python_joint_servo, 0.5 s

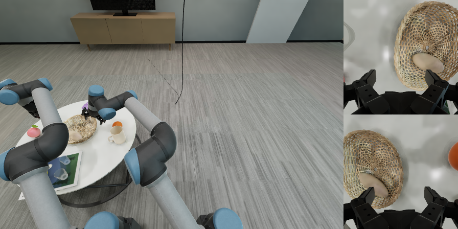R joints -141 -35 38 -111 -74 49, 579 478 141, 6 40 -91, -12 -91 -40, 85. L joints -145 -28 15 -64 -102 46, 602 782 141, -6 -31 -95, -14 -94 31, 85. Camera -90 -20 881, 70 -2 -72, -3 -100 0
right.servo_j([-2.468, -0.613, 0.662, -1.936, -1.292, 0.854])
right.gripper.move(0.085)
left.servo_j([-2.523, -0.492, 0.261, -1.112, -1.787, 0.796])
left.gripper.move(0.085)

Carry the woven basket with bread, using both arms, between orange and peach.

right.servo_j([-2.468, -0.610, 0.660, -1.936, -1.292, 0.854])
left.servo_j([-2.523, -0.491, 0.266, -1.117, -1.787, 0.796])
